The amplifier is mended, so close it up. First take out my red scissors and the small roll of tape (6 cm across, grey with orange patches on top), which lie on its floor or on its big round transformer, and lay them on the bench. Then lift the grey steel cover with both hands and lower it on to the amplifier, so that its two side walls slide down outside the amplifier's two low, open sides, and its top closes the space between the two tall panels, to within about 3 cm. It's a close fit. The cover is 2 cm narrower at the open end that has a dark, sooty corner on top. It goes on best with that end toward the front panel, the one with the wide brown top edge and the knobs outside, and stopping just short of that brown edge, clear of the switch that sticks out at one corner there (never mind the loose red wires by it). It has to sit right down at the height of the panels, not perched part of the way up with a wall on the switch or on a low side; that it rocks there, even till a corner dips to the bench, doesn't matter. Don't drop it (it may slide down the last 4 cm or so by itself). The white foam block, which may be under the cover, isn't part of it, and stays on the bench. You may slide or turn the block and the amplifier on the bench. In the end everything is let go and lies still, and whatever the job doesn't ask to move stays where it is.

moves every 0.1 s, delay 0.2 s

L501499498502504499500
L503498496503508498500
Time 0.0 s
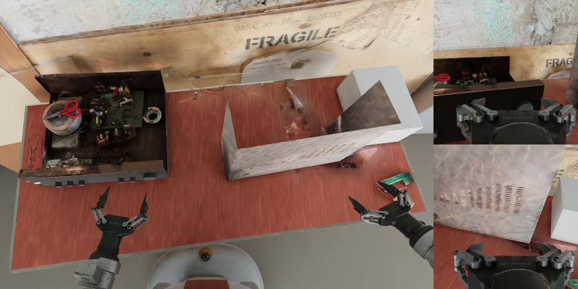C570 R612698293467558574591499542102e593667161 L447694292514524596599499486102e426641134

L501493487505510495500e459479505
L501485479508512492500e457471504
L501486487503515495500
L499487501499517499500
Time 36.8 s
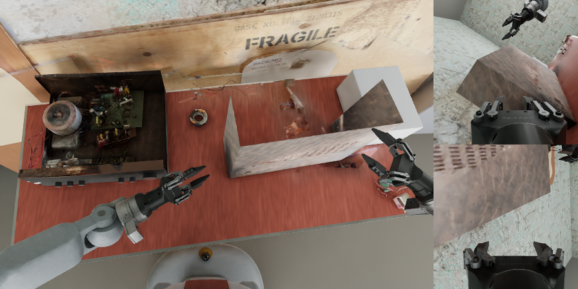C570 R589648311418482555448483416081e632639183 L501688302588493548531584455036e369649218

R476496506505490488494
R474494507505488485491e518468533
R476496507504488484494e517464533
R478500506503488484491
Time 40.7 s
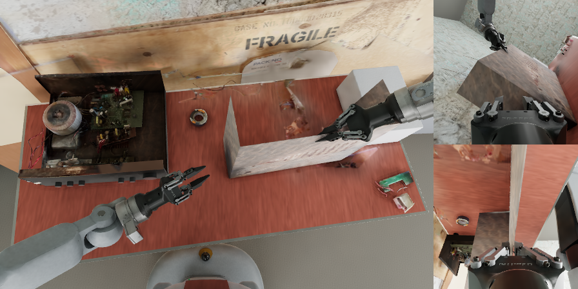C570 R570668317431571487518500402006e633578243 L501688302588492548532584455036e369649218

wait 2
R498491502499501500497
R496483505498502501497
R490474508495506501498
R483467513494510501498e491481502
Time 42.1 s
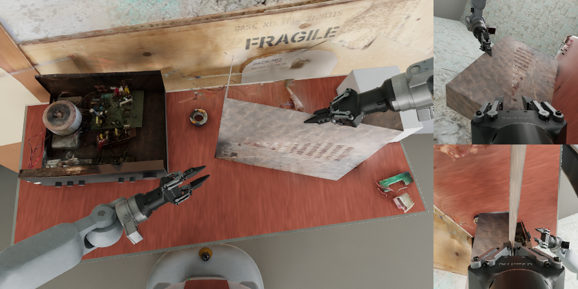C570 R559657325428570501480481404003e630570241 L501688302588492548532584455036e369649218

R481488508498514503498
R480488507498514504497
R481489507499514503497
R481489506499513503497
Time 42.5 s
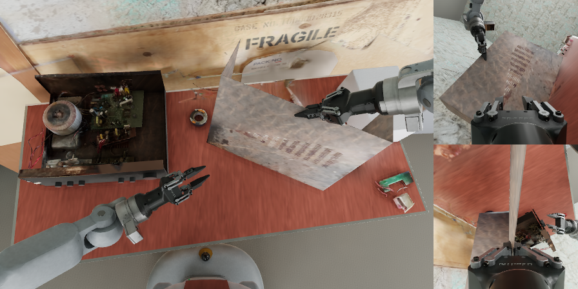C570 R553656329429569514460476412003e631570237 L501688302588492548532584455036e369649218

R481488505499513504497
R482488506500514504497
R482488506500514503497
R482488506500513503498e500496494
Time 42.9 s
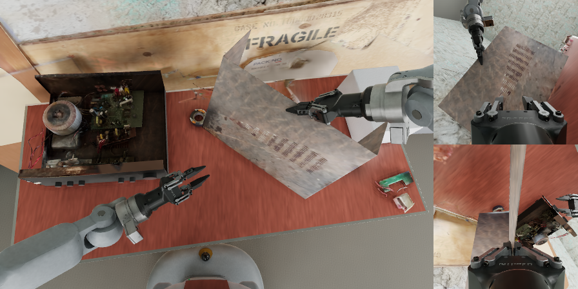C570 R548655332432568528441472424003e633571233 L501688302588492548532584455036e369649218

R482488505501512504497
R483488506501513503497
R484489506501514503497
R483488506502513503498
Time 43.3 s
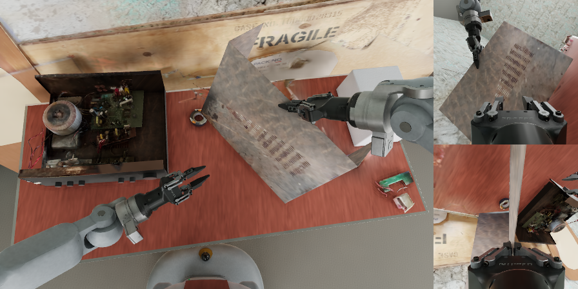C570 R544655335438567541427469440003e633571231 L501688302588492548532584455036e369649218

R483487506502513504497
R484488506502514503497
R484490505502514503498
R484491505502513503498
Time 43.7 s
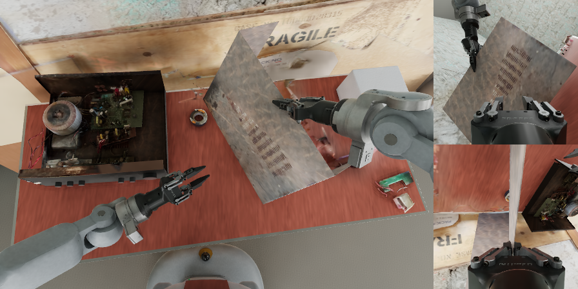C570 R540654337447566553416467458003e632569232 L501688302588492548532584455036e369649218

R484491505502513503498
R485491505502513503497
R488490504502507502497
R489491504502505502497
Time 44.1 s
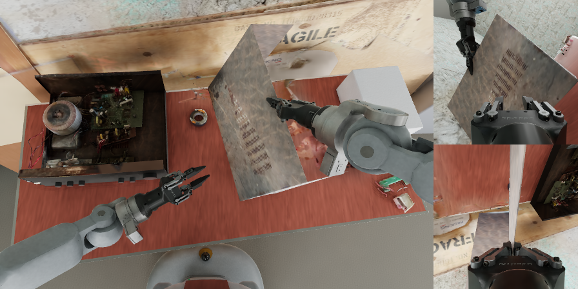C570 R537654339459565564409464478003e628565237 L501688302588492548532584455036e369649218

R491492506502507502498
R489491506503507502497
R489491505503505502497
R490492505503504502497
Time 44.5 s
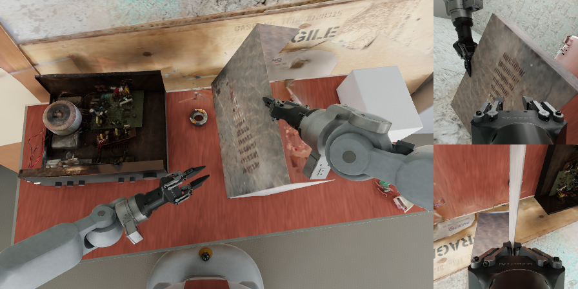C570 R535655339466565568408463489003e624562242 L501688302588492548532584455036e369649218

R491492505503505503497e494499510
R491492505503505503497
R492491505502502502497
R494491505
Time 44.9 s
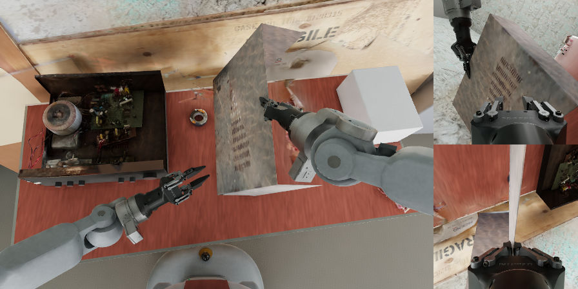C570 R533655340471564571408461497003e621560247 L501688302588492548532584455036e369649218

R496490506503499501497
R496489507504499501497
R496489506503500501497
R497489506503500501497
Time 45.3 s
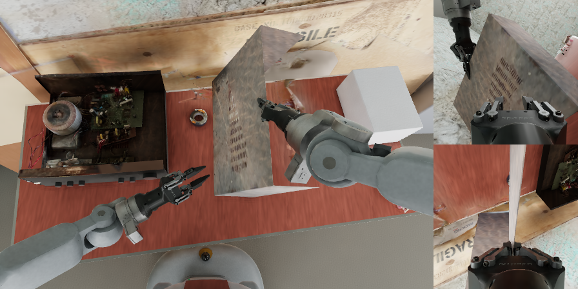C570 R532656339471565570408461498003e621560248 L501688302588492548532584455036e369649218

R497491505
R498493504
R499496502
R499498501
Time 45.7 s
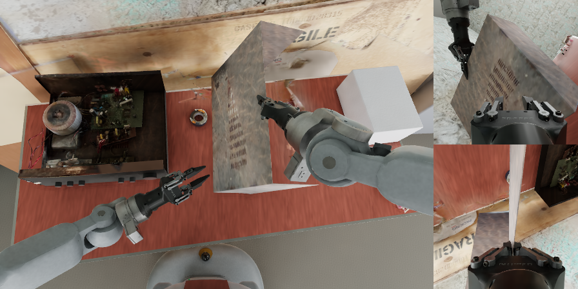C570 R531654340471563572408461497003e620560248 L501688302588492548532584455036e369649218

hold
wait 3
R502506500499503503497
R504513500498506505497
R513518498497507508497
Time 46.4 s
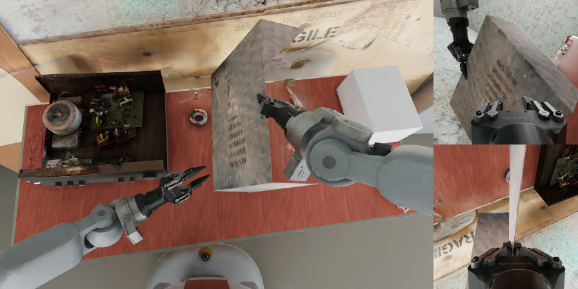C570 R531653341471562573408460497003e621561248 L501688302588492548532584455036e369649218

R522520495497506511497
R531517495498505514497
R535514495499503515497
R523509495499502509498
